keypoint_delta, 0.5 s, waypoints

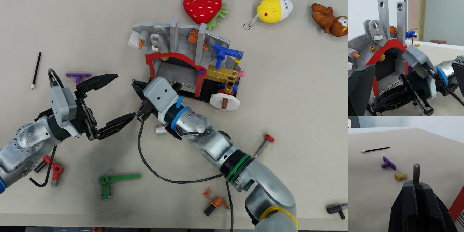R -82 581 298, -74 14 65, 64 -12 76, 5. L -97 483 226, 89 -10 45, 45 -1 -89, 81. Camera 663, 0 93 36, 100 0 0

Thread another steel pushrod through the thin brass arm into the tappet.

R538466465523525518515516508 L500500500502500497497500505
